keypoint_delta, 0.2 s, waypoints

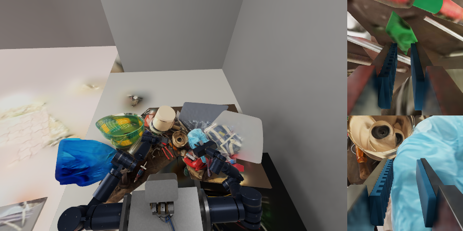R 183 1022 504, -33 70 63, 89 0 46, 19. L -113 1216 669, 13 83 54, -97 -1 24, 11. Camera 1249, 0 79 62, 100 0 0

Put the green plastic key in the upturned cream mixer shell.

R498501500504501501496501497 L499495489505501498495501501
